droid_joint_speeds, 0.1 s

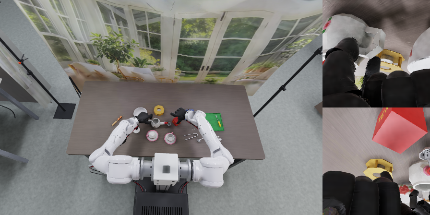R joints -66 -58 55 -83 -64 -36 22, 492 -103 94, -23 38 -90, -85 -52 -1, 68, tips -14 -100 203, -5 -189 200, -3 -123 118, 10 -123 107, 24 -121 99. L joints 72 -51 -47 -77 40 -20 -1, 478 118 58, -10 -69 -72, 99 -15 0, 26, tips -21 122 197, -20 157 194, -28 122 116, -12 121 111, 6 120 103. Camera -155 36 1408, 49 -1 -87, 2 -100 2

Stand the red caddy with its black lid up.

[0.12, 0.00, -0.07, 0.23, -0.15, -0.21, -0.21, 0.25, 0.000, 0.000, 0.000, 0.000, 0.000, 0.000, 0.000, 0.000, 0.000, 0.000, 0.000, 0.000, 0.000, 0.000, 0.000, 0.00, 0.00, 0.00, 0.00, 0.00, 0.00, 0.00, 0.69, 0.000, 0.000, 0.000, 0.000, 0.000, 0.000, 0.000, 0.000, 0.000, 0.000, 0.000, 0.000, 0.000, 0.000, 0.000]
